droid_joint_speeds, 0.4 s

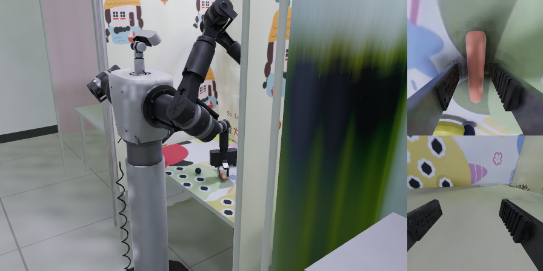R joints 50 108 62 109 -116 -36 29, 432 -433 294, 32 -3 -95, 95 1 32, 80. L joints -119 -114 158 -69 -18 101 41, 435 -40 18, 1 1 -100, -92 40 0, 42. Camera -679 -1377 874, 56 76 -34, 81 -59 0

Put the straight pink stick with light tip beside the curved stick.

[0.00, 0.00, 0.00, 0.00, 0.00, 0.00, 0.00, 0.00, 0.01, 0.00, 0.01, 0.01, 0.01, -0.01, 0.01, 0.90]
